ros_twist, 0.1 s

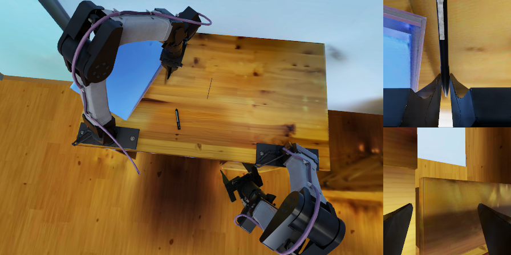R -47 -150 -103, 51 38 -77, -59 81 1, 87. L 287 130 16, 22 10 -97, -15 -98 -14, 10. Camera -136 1 768, 26 3 -97, 12 -99 0

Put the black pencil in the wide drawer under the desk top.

right_twist: {linear: {x: 0.012, y: 0.011, z: -0.007}, angular: {x: 0.00, y: 0.00, z: 0.00}}
right_gripper: {position: 0.087}
left_twist: {linear: {x: 0.003, y: -0.005, z: 0.062}, angular: {x: 0.00, y: 0.00, z: 0.00}}
left_gripper: {position: 0.000}
